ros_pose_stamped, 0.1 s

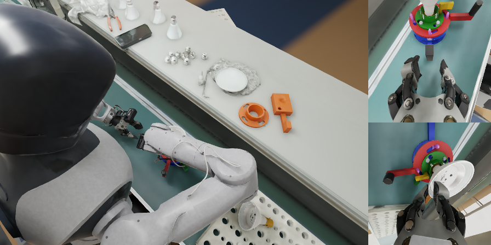R 327 -5 165, 30 14 -94, 84 43 33, 12. L 289 190 107, 35 -74 -57, -90 -43 0, 47. Camera 64 -334 1065, 38 35 -85, 68 -74 0
right_pose: {position: {x: 0.3273, y: -0.0051, z: 0.1652}, orientation: {x: 0.517, y: 0.840, z: 0.139, w: 0.094}}
right_gripper: {position: 0.0118}
left_pose: {position: {x: 0.2891, y: 0.1900, z: 0.1069}, orientation: {x: 0.749, y: -0.476, z: 0.391, w: 0.245}}
left_gripper: {position: 0.0469}

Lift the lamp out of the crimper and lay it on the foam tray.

right_pose: {position: {x: 0.3280, y: -0.0050, z: 0.1683}, orientation: {x: 0.518, y: 0.839, z: 0.139, w: 0.094}}
right_gripper: {position: 0.0000}
left_pose: {position: {x: 0.2891, y: 0.1900, z: 0.1070}, orientation: {x: 0.749, y: -0.475, z: 0.391, w: 0.245}}
left_gripper: {position: 0.0476}
